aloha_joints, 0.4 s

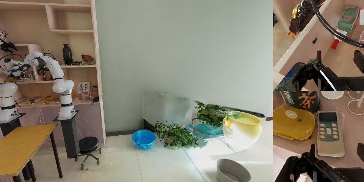R joints 71 22 -3 -89 -46 136 -109, 376 394 381, 67 27 -69, 37 -93 0, 77. L joints 0 -57 12 -117 -22 97 -1, 299 311 715, 61 -42 -67, 8 88 -47, 60. Camera -1484 -930 711, 95 -12 -29, -12 -99 0
[0.008, -0.990, 0.209, -2.037, -0.390, 1.694, -0.024, 0.68, 1.239, 0.379, -0.056, -1.557, -0.807, 2.380, -1.895, 0.87]

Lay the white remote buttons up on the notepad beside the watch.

[0.008, -0.990, 0.209, -2.037, -0.390, 1.694, -0.024, 0.69, 1.249, 0.379, -0.053, -1.560, -0.811, 2.370, -1.888, 0.87]
